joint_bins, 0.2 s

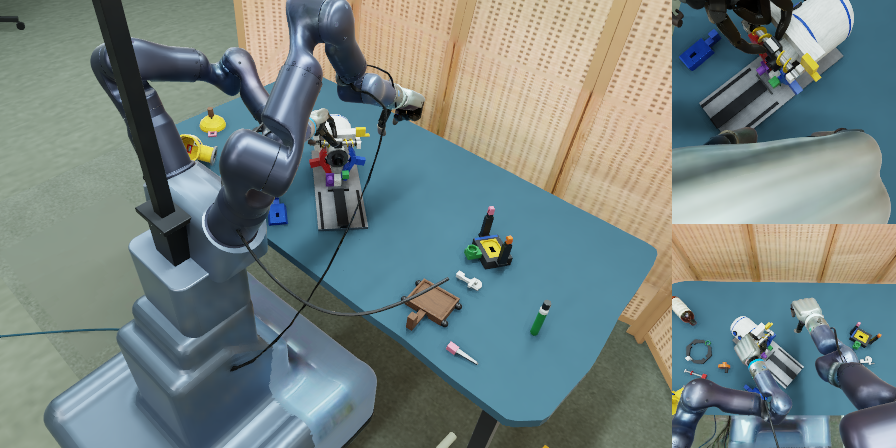R joints 124 -67 -38 -93 -6 25 10, 515 -54 243, -8 41 -91, 98 18 0, 51, tips -12 85 128, -27 127 150, -30 77 98, -43 78 81, -58 81 72. L joints -89 -110 -35 -80 -23 110 24, 468 84 153, 57 -41 -71, 64 76 8, 23, tips -3 92 116, 15 112 146, 17 78 90, 32 83 76, 51 85 69. Camera -399 -758 994, 52 50 -69, 70 -71 1

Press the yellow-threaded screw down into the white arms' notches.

128 128 128 128 128 128 128 148 128 128 128 128 128 128 128 128 128 128 128 128 128 128 128 128 128 128 128 127 128 128 104 128 127 131 128 132 129 128 128 128 128 128 128 128 128 128
